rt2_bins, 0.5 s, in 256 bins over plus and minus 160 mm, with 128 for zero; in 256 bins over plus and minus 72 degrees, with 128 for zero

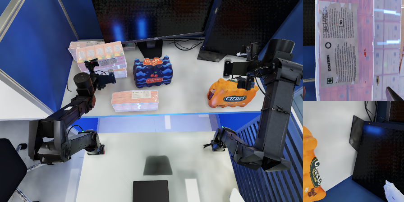R 252 -344 309, 70 0 -72, 72 1 70, 88. L 367 283 180, 97 -12 -20, -21 -4 -98, 86. Camera -181 38 828, 47 -2 -88, -3 -100 1

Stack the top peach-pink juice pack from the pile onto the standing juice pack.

0 128 128 128 128 128 128 0 153 125 125 131 117 129 1
